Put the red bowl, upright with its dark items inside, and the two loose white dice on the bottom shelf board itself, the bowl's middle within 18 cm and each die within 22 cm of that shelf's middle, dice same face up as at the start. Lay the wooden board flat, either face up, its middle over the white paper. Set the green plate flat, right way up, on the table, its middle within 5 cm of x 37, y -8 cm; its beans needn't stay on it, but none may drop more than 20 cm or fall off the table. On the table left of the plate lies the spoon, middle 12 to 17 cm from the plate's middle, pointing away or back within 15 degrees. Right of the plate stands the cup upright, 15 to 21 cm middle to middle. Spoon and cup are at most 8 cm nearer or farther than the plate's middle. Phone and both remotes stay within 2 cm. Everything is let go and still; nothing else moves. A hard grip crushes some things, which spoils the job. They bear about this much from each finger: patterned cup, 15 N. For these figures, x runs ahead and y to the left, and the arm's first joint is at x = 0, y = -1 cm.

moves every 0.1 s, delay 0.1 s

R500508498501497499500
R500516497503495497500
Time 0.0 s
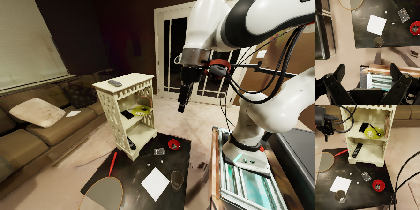C530 R528556341486598485542519589088e656490337

R500530494505490495500
R499540493507486493500
R498536495507487495500
R496539495507486494500
R496540495507485494500
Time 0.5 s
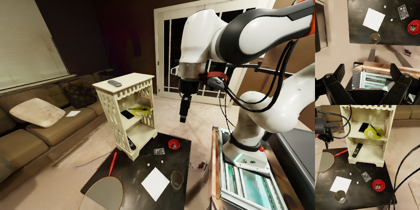C530 R530567339495599489533512594088e652487338

R496540495507485494500
R496543494508484494500
R496545493508484494500
R496542493508484494500
R496544493508484494500
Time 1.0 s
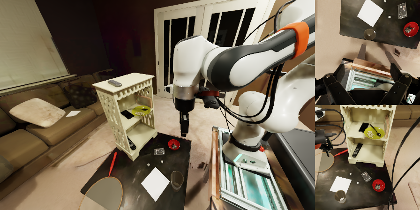C530 R530583336506600498516501599088e642484340

R495545493508483493500
R495542493507484494500
R495544492507484493500
R495545492507483493500
R494543492507484493500
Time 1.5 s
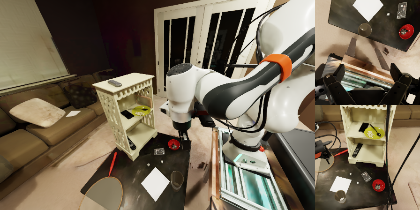C530 R531599333515598509496491600088e628482341

R494544491506484493500
R492544490506484493500
R491541490506486494500
R490543488506486493500
R490545487507486493500
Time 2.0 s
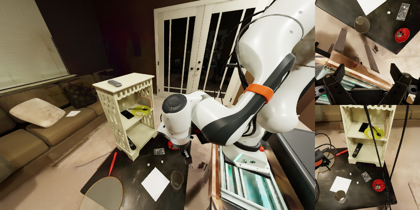C530 R532615331521595522474484595088e611482343

R490543487506487493500
R490545485506486493500
R489547485506486493500
R490544486506487494500
R491545486506487493500
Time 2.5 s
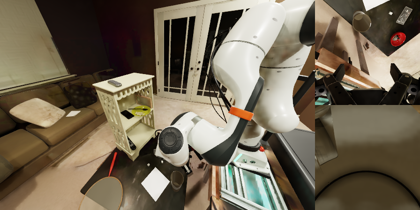C530 R532631328525590535454479586088e590487346

R491546488507486492500
R491543491508487493500
R491544492509487492500
R491545492510487492500
R491543493510487493500
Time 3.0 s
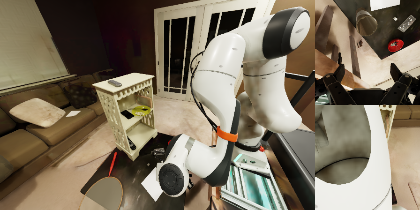C530 R532648323526585545437479575088e572499344

R491544493510487493500
R490546493510486493500
R490543494510487494500
R490544494510486494500
R489545493510485493500
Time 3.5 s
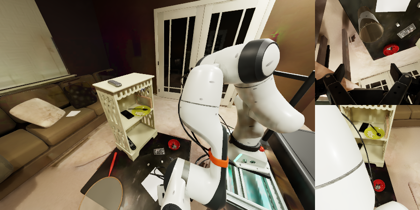C530 R533664320524578557423480560088e558514337

R489542494510485493500
R488544493510484493500
R488545493510483493500
R488542494509484493500
R488544494510484493500
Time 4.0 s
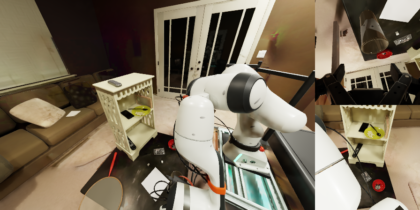C530 R533680317519570568411483543088e551531327

R487545493510484493500
R487542493510485493500
R487544492510484493500
R487545492510483493500
R487543493509484494500
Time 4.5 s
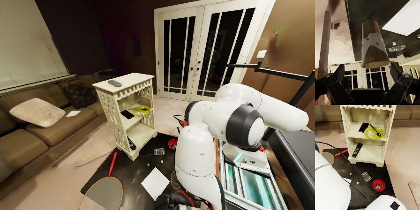C530 R533696314512562577403490524088e549550316

R488539493509485494500
R487534494508487495500
R487527494507489496500
R486522495507491497500
R486517496506492498500
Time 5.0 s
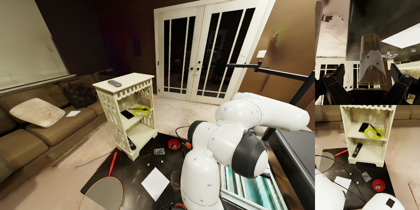C530 R533710312504556583400497507088e552566308

R487510498505494499500
R488508498504495500500
R489506499504495500500
R489506499504495500500
R489507499504495500500
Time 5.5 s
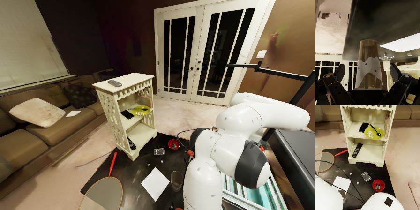C530 R532715311501553585400499502088e555573305

R490507498504495500500
R490506498504495500500e512513488
R490503499504496500500e510509489
R491500499503497500500
R494498498
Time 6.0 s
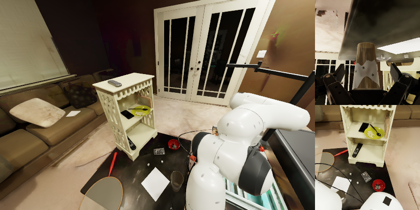C530 R531718311498551586400500497088e557577303

R495497499
R495497500
R496498500
R499498500
hold
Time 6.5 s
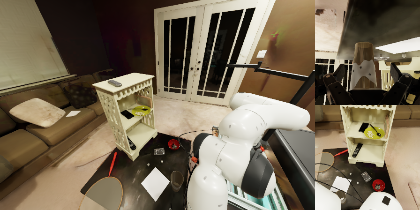C530 R530718310497551586400501497088e558578302

hold
hold
hold
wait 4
R499502505500503500500
R499505510500506500500
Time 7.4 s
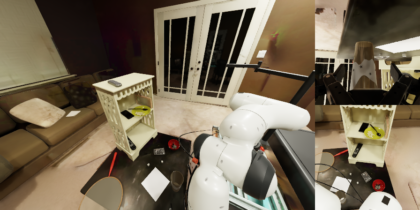C530 R530718310497550587400501497088e558578302

R499510521500511500500
R499515529499515500500
R499518537499518500500
R500520541499520500500
R502519540498519500500
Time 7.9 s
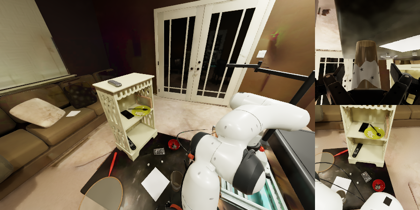C530 R529720319509549587401500511088e556581306

R504517538498517500500e490509522
R506513533498513501500e492503517
R506511528498509501500
R507509523497505501500
R509508521496504501500
